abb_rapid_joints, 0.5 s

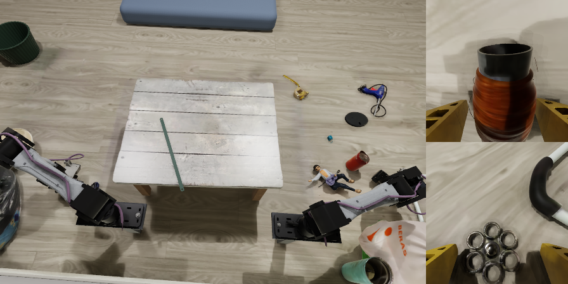R joints -67 185 113 28 -17 -17, 275 -822 24, 55 -51 -66, -68 -73 1, 89. L joints 63 164 70 17 -6 69, 151 650 22, 1 26 -97, -8 -96 -26, 70. Camera -138 -19 1137, 45 2 -89, 6 -100 1
T_ROB_R: MoveAbsJ [-66.6,185.4,113.1,28.5,-17.5,-16.5], vmax, fine, tool0;
T_ROB_R: g_MoveTo 88.6;
T_ROB_L: MoveAbsJ [63.3,163.6,69.8,17.3,-5.9,68.7], vmax, fine, tool0;
T_ROB_L: g_MoveTo 70.0;

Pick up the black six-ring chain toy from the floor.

T_ROB_R: MoveAbsJ [-66.3,187.5,114.6,28.2,-17.0,-16.3], vmax, fine, tool0;
T_ROB_R: g_MoveTo 81.1;
T_ROB_L: g_MoveTo 72.1;
